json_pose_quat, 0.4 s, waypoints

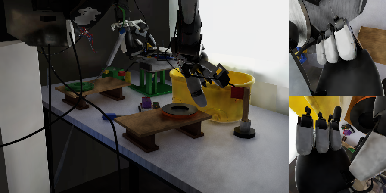R 362 -217 116, 0 0 -100, -72 -69 0, 69, tips 31 121 77, 34 27 83, 22 77 10, 38 76 -3, 52 74 -17. L 531 217 188, 92 -16 -35, -35 3 -94, 13, tips 33 -88 72, 34 -48 74, 21 -71 12, 36 -70 -1, 51 -70 -13. Camera -400 -886 438, 60 74 -30, 78 -63 0
{"right": {"position": [0.362, -0.217, 0.116], "rotation": [0.000, 0.919, -0.394, -0.001], "gripper": 0.069, "thumb": [0.031, 0.121, 0.077], "index": [0.034, 0.027, 0.083], "middle": [0.022, 0.077, 0.010], "ring": [0.038, 0.076, -0.003], "little": [0.052, 0.074, -0.017]}, "left": {"position": [0.531, 0.217, 0.188], "rotation": [0.363, -0.537, 0.621, -0.442], "gripper": 0.013, "thumb": [0.033, -0.088, 0.072], "index": [0.034, -0.048, 0.074], "middle": [0.021, -0.071, 0.012], "ring": [0.036, -0.070, -0.001], "little": [0.051, -0.070, -0.013]}}

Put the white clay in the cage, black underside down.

{"right": {"rotation": [0.000, 0.919, -0.395, -0.001], "gripper": 0.074, "thumb": [0.031, 0.120, 0.077], "index": [0.034, 0.028, 0.083]}, "left": {"position": [0.530, 0.217, 0.180], "rotation": [0.361, -0.537, 0.623, -0.440], "gripper": 0.000}}
